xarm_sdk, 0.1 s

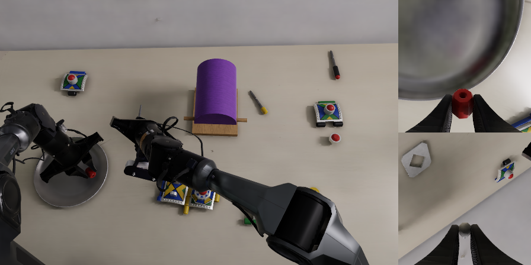R 364 163 163, 64 39 -66, 9 82 57, 11. L 283 309 66, -16 -26 -95, 64 -76 10, 19. Camera 10 -1 872, 43 3 -90, 1 -100 -3
right.set_servo_cartesian([364.0, 163.1, 163.0, 139.4, 29.3, 151.1])
right.set_gripper_position(94)
left.set_servo_cartesian([283.5, 308.6, 66.1, 174.0, 16.9, 38.0])
left.set_gripper_position(166)

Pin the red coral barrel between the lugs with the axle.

right.set_servo_cartesian([333.1, 172.0, 145.7, 143.0, 31.5, 155.3])
right.set_gripper_position(0)
left.set_servo_cartesian([283.5, 308.5, 66.1, 174.1, 16.9, 38.1])
left.set_gripper_position(0)
